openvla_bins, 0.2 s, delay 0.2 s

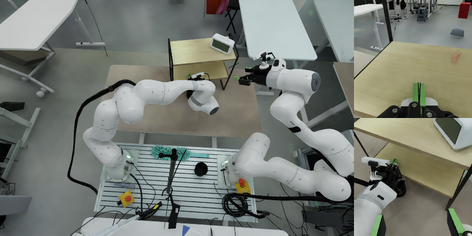R 339 -235 921, -53 -31 79, 76 -59 28, 82. L 91 -287 1195, -38 -73 57, 92 -35 16, 1. Camera 1139, 0 -42 -91

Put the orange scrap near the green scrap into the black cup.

128 128 128 128 128 128 255 134 139 123 128 128 128 3
